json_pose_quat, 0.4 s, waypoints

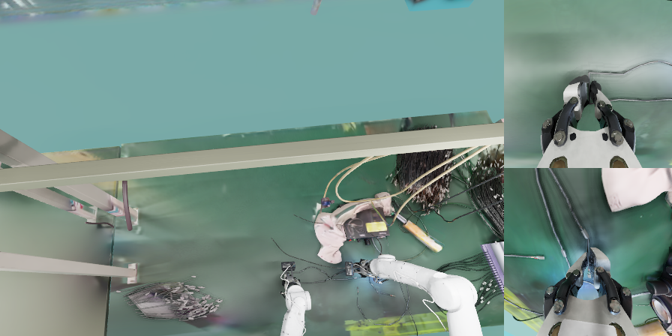R 413 -138 18, 6 26 -96, 97 -24 0, 2. L 428 223 22, 42 -4 -91, -8 -100 1, 2. Camera 427 423 1628, 37 -6 -93, -17 -99 0
{"right": {"position": [0.413, -0.138, 0.018], "rotation": [0.085, -0.782, -0.609, -0.107], "gripper": 0.002}, "left": {"position": [0.428, 0.223, 0.022], "rotation": [0.012, 0.975, -0.040, 0.217], "gripper": 0.002}}

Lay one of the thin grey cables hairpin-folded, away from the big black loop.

{"right": {"position": [0.405, -0.107, 0.018], "rotation": [0.085, -0.762, -0.634, -0.102], "gripper": 0.000}, "left": {"position": [0.433, 0.288, 0.019], "rotation": [0.007, 0.975, -0.038, 0.217], "gripper": 0.000}}
